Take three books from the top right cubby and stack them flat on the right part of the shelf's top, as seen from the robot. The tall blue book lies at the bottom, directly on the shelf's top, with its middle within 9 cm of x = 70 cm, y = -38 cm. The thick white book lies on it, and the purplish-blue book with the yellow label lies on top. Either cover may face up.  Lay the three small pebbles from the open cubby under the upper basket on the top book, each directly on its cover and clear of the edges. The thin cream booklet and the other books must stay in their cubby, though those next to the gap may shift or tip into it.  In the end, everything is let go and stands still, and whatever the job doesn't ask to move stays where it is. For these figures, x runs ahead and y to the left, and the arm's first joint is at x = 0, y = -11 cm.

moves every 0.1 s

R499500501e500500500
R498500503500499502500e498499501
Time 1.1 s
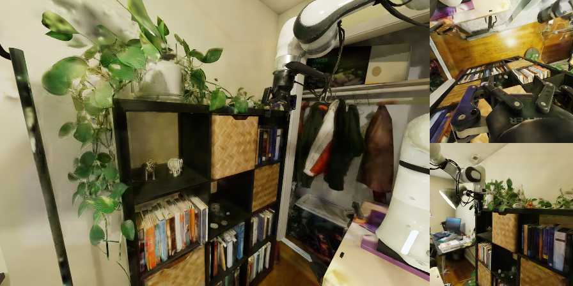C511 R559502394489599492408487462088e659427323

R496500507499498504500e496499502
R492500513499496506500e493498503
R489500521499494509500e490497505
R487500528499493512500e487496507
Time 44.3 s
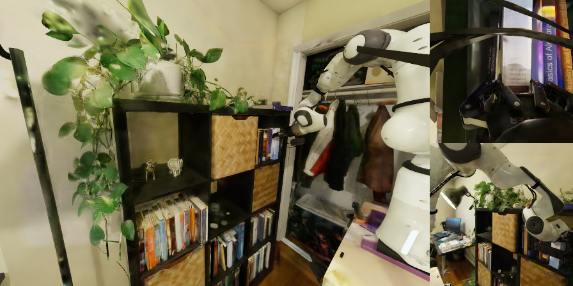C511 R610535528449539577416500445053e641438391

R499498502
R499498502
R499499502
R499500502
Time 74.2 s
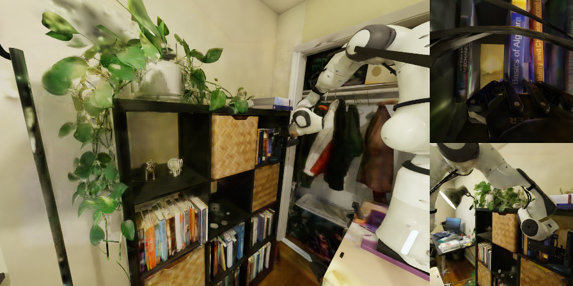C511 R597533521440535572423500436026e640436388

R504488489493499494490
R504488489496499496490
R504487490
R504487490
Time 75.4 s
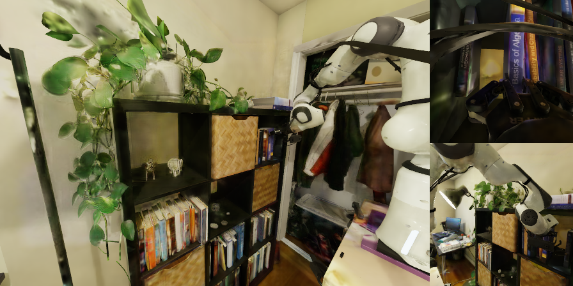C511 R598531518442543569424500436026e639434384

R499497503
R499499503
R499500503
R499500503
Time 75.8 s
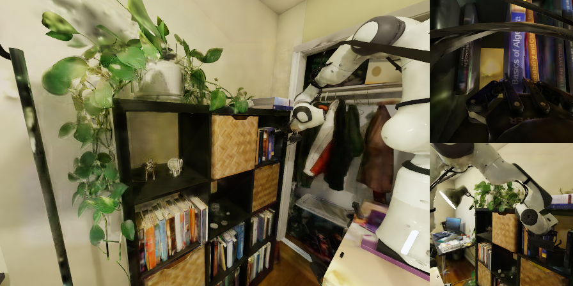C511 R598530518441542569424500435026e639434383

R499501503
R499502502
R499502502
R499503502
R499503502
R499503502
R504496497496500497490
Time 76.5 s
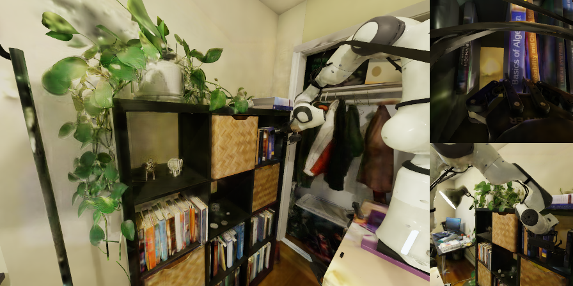C511 R598530518441541569424500435026e640433383

R509489493493500494490
R517483486487500489490
R524477479482502484490
R527475475480503481490
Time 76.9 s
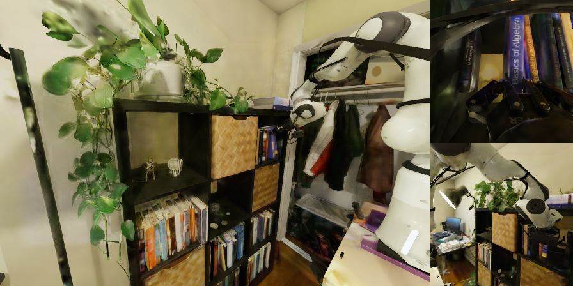C511 R602527516443555561427498432026e640432380

R528475472480504480490
R527478470480505480490
R529480471481505480490
R530482470484505482490
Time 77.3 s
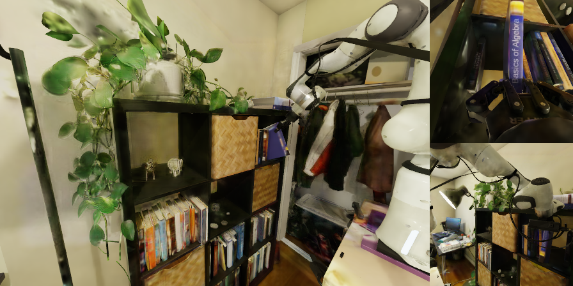C511 R608524510454575548426498432026e640429373

R530482468486504486490
R530482465492503491490
R529480463497503495490
R529478461501502498490
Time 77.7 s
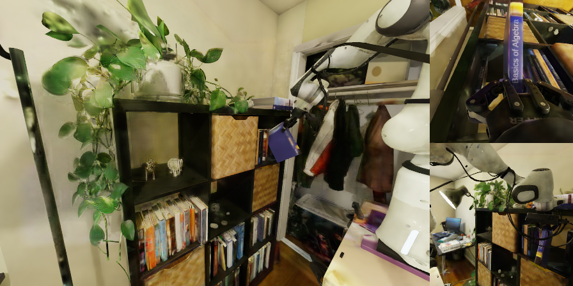C511 R618522500464586537425497434026e642426365

R529477458503502499490
R529475457503501499490
R529475457504500498490
R528470459504501499490
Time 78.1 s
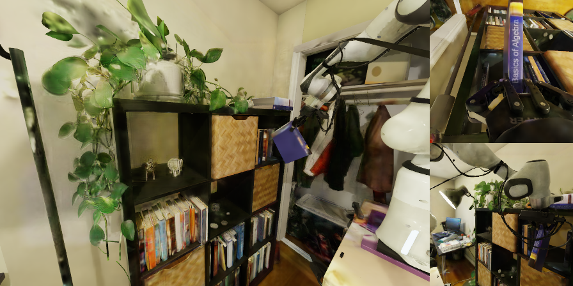C511 R626519488465586536423495436026e643424353

R529467460505501499490
R522469470505501499490
R521453477503507503490
R520437482500513507490
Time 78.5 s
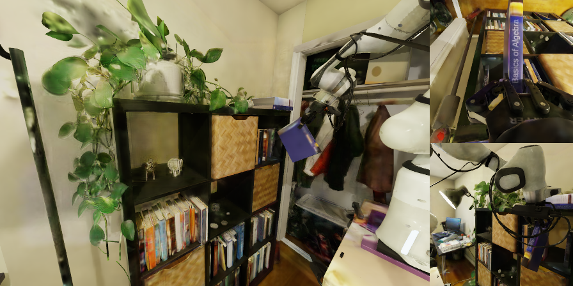C511 R633513479464586536421492439026e644423342

R521421486498518510490
R523410489497521512490
R516428495499516508490
R516428497499517508490
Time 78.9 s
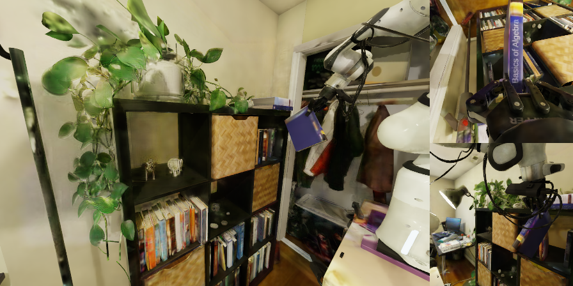C511 R638493474460584538414480453026e643424332

R517428497497519509490
R518419501496521513490
R520410504496521515490
R515429507499515511490
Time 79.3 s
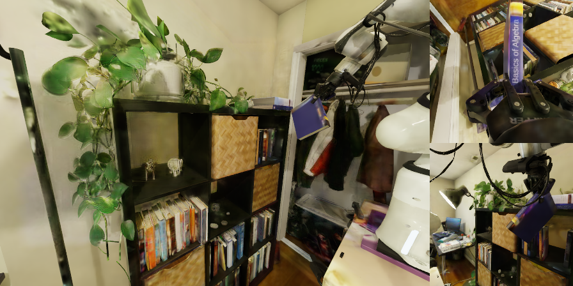C511 R643475471458582539410467471026e642425328

R512428514500513514490
R508426521500513518490
R507416526500513523490
R506432526501510518490
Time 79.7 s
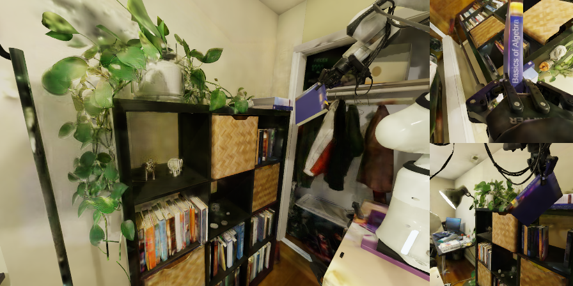C511 R646457471450575542414452483026e643424330

R508430529501510519490
R508426531500511521490
R509416533499513525490
R508431529500510519490
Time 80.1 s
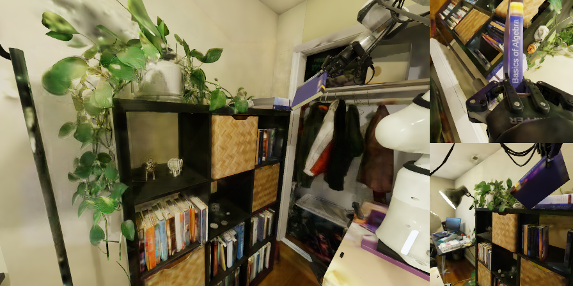C511 R647442475441567546422438491026e645424334

R505435532500510519490
R501438536499511521490
R492446544500511521490
R487454550501509519490
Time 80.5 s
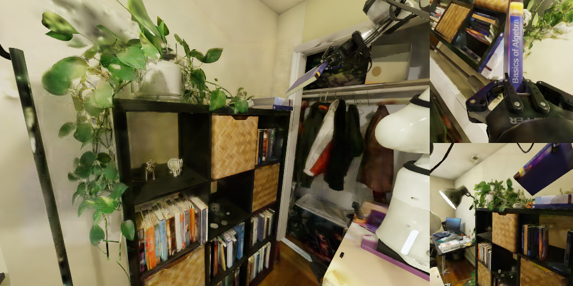C511 R647426481434556550435424500026e647423342

R481470554501508515490
R476481557502507512490
R472489560503507510490
R471492559504507510490
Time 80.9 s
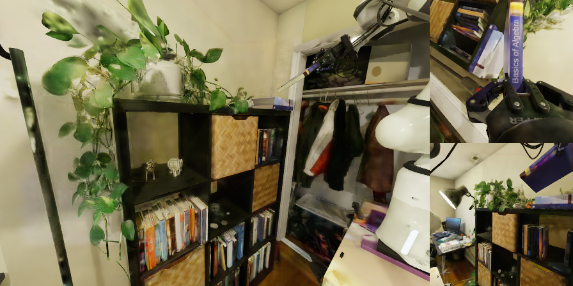C511 R641425492431551551442418503026e647423349

R473492556504507510490
R477491550504507509490
R481489544503507508490
R487485534503506507490
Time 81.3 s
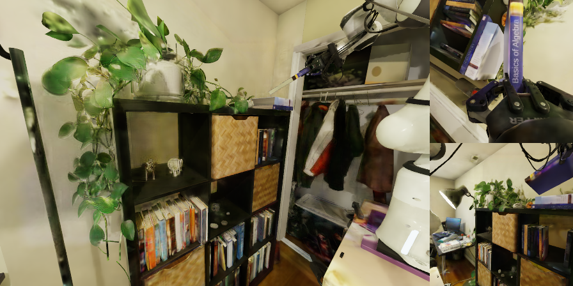C511 R634429502429548552446416504026e647424354

R489483531504506507490
R491482529504506507490
R491483528504506506490
R491484527504506506490
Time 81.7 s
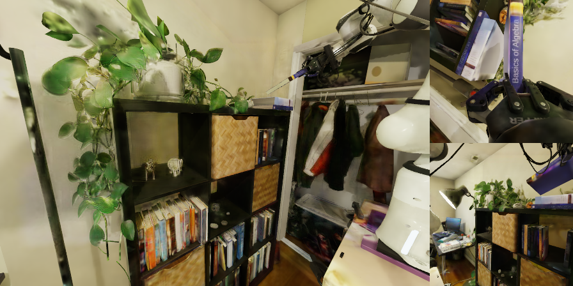C511 R632429505429546553448415504026e647424357

R491484527504506506490
R492484526504506506490
R492484525503506506490
R492484525503506506490
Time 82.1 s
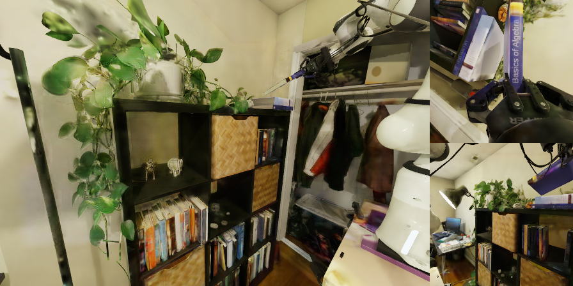C511 R630430508429545554449414505026e647424358

R494483523503505506490
R495482521504505505490
R497482519504505505490
R497481518504505505490
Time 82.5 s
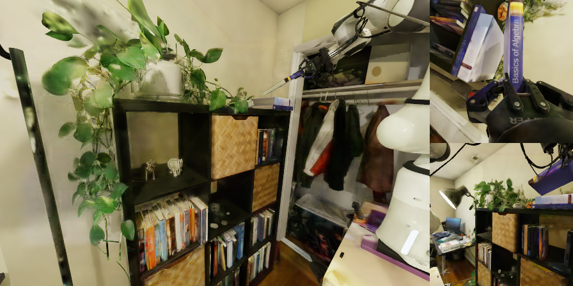C511 R629431510429545554450414505026e647425359

R497481517504505505490
R497482517504505504490
R498485515503504503490
R499490510502503502490
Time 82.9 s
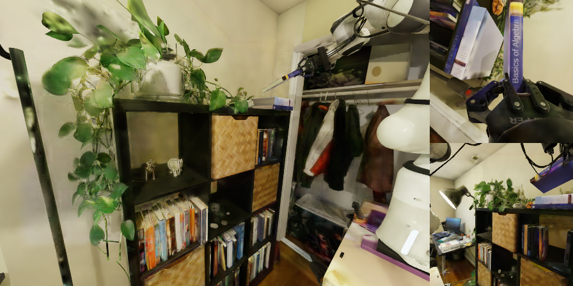C511 R628427513429541557452412504026e647425360

R501495506
R502499502
R501500500
hold
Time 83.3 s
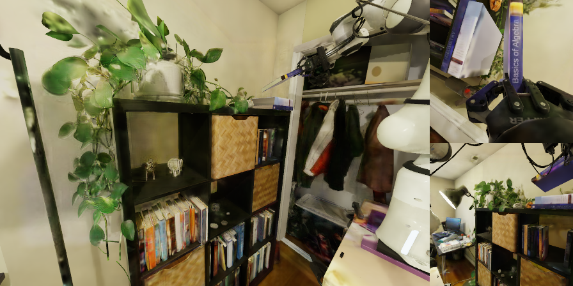C511 R628426514429540559453412504026e647425362

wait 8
R493510504500495502490
R486520510500489504490
R488532510500489507490
R495541509500491508490
R504545506501494510490
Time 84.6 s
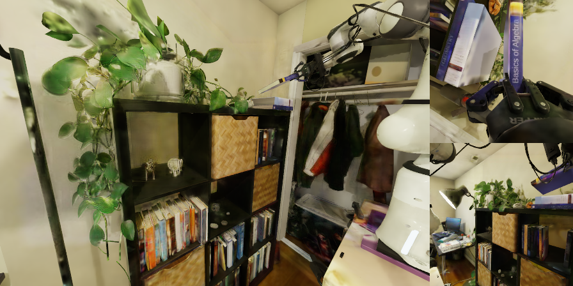C511 R625434518423535554459409502026e648426366

R509545499501495512490
R512544494502496515490
R514542491502496518490
R510529490502497514490
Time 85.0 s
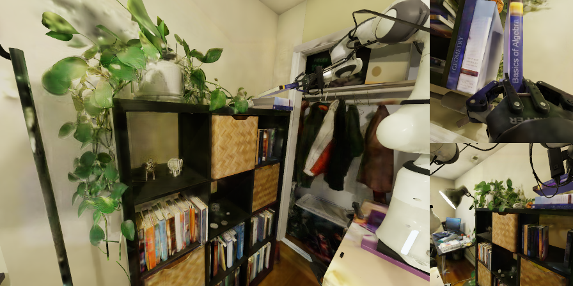C511 R628447520418524553473404502026e649427369

R507526489502497513490
R505523489502497513490
R504523489502497513490
R503518489502497510490
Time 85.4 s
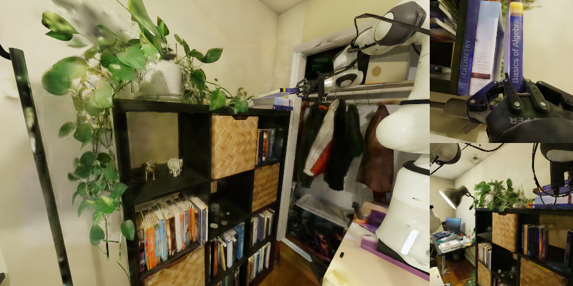C511 R630454519416514553485401503026e650428370

R502516490503497508490
R501514490503497507490
R501513490503497507490
R501513490503497507490
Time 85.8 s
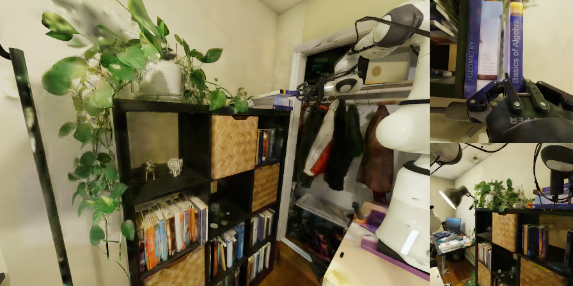C511 R631457519416508553492400503026e651428372

R501513490503497506490
R501512490503497506490
R501512490503497506490
R501510490503497505490
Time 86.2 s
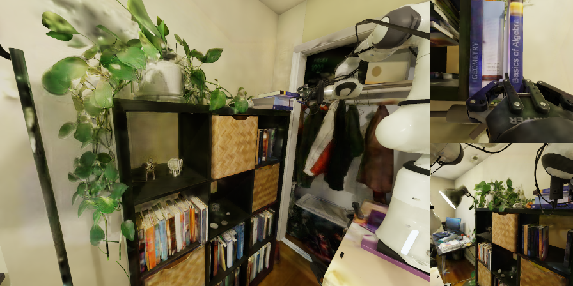C511 R631460519416503553497400502026e651429373

R501508490503497504521
R501506490502497503521
R500505490501497502521
R501506490501497501513
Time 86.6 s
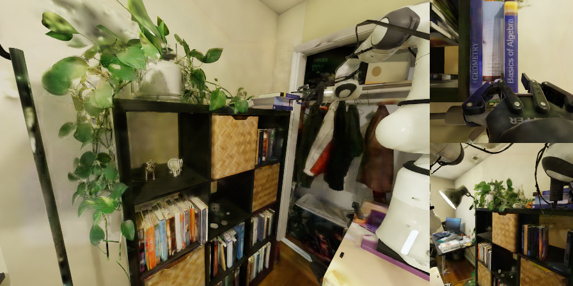C511 R631460519415501553500400501045e651429373

R501506490501497501500
R501508491
R501508493
R500508495
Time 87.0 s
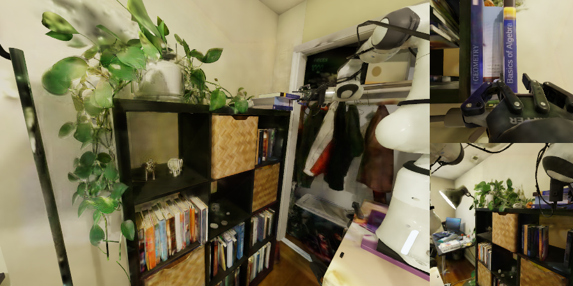C511 R632460517414499551501400500047e652429373

R498507497
R498504499
R498502500
hold
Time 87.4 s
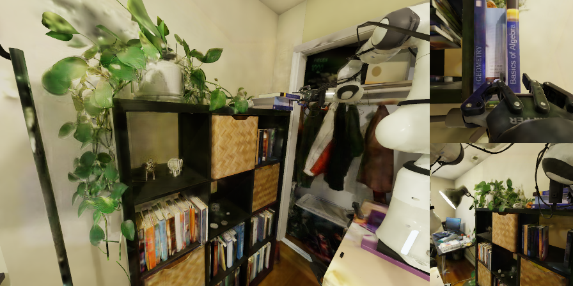C511 R632462517414499551501400500047e652429373

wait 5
R506501491498502496500
R513501482497505494500
R521500474495508492500
R526499468494511491500
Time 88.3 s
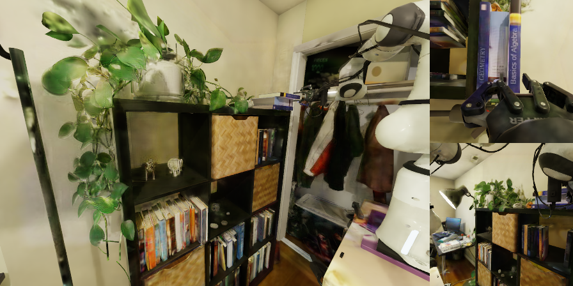C511 R634463514415505553495400501047e651427369

R521498473512508482510
R513498481531503473510
R507501489545499465518
R505505496552497461510
